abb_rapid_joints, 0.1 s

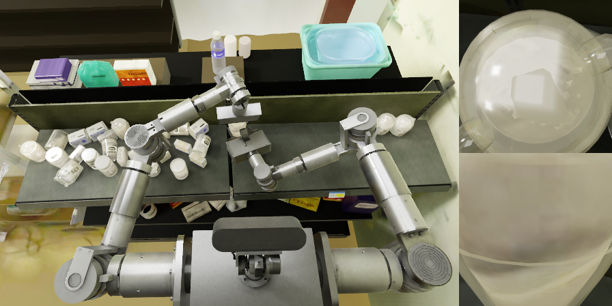R joints -5 98 -19 -95 5 81 106, 560 17 110, 91 33 -24, 34 -94 0, 69. L joints -10 104 -6 -49 104 -91 113, 561 18 151, 34 2 -94, 9 -100 1, 79. Camera -47 39 1086, 45 1 -89, -2 -100 -2
T_ROB_R: MoveAbsJ [-4.7,98.0,-18.9,-95.0,5.2,81.0,105.9], vmax, fine, tool0;
T_ROB_R: g_MoveTo 69.1;
T_ROB_L: MoveAbsJ [-9.5,103.7,-6.2,-49.2,103.7,-91.2,112.7], vmax, fine, tool0;
T_ROB_L: g_MoveTo 79.4;

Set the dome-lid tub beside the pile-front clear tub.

T_ROB_R: MoveAbsJ [-5.1,98.0,-19.0,-94.7,4.9,80.9,106.0], vmax, fine, tool0;
T_ROB_R: g_MoveTo 63.5;
T_ROB_L: MoveAbsJ [-10.0,103.7,-6.4,-48.9,103.4,-91.4,112.9], vmax, fine, tool0;
T_ROB_L: g_MoveTo 80.0;
